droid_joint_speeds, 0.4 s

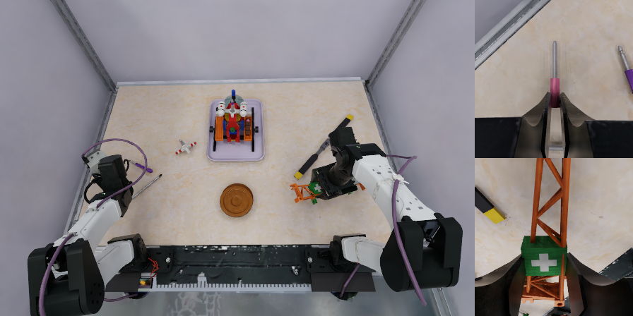R joints 5 71 47 -58 1 78, 205 -255 85, 13 0 -99, -95 -29 -12, 44. L joints 10 60 18 1 -33 -20, 242 427 55, 54 63 -56, 73 -68 -7, 10. Camera -114 -18 855, 49 2 -87, 0 -100 -2

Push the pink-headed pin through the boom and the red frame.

[0.04, -0.13, -0.05, 0.18, -0.26, -0.57, 1.00, -0.01, 0.02, 0.30, -0.40, 0.43, 0.50, 1.00]
